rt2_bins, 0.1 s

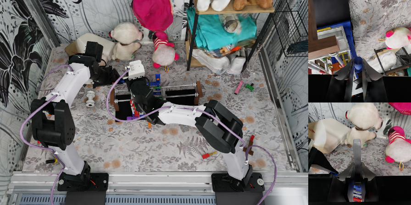R 404 108 214, 96 27 -1, 27 -96 1, 10. L 402 175 154, 32 -23 -92, 95 5 31, 13. Camera -157 -10 963, 49 3 -87, 1 -100 -3

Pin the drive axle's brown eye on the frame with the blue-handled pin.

0 128 128 128 128 128 128 255 128 128 128 128 128 128 255
